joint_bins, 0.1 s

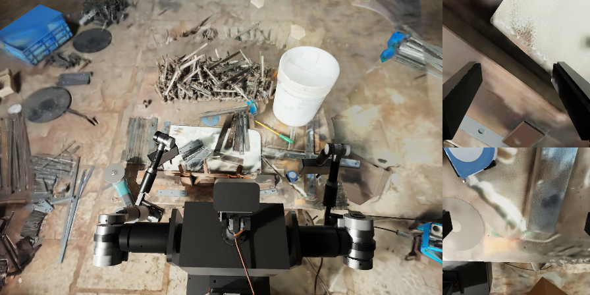R joints 121 -74 -85 -105 15 136 -2, 400 -412 130, 1 0 -100, 1 -100 0, 82. L joints -109 -89 113 -106 -7 125 -63, 472 356 88, -1 5 -100, 61 -79 -4, 44. Camera -158 24 1364, 51 2 -86, 2 -100 -1

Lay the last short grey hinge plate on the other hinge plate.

128 128 128 128 128 128 128 254 119 129 135 139 119 121 147 131
